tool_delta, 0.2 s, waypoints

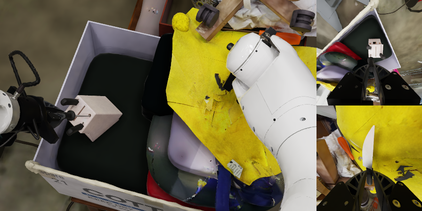R 181 816 490, 7 82 56, -60 49 -63, 14. L -212 858 366, 39 85 34, -67 2 74, 15. Camera 1258, 0 91 41, 100 0 0

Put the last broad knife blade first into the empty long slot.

R500500500500500500486 L498501507500500500485
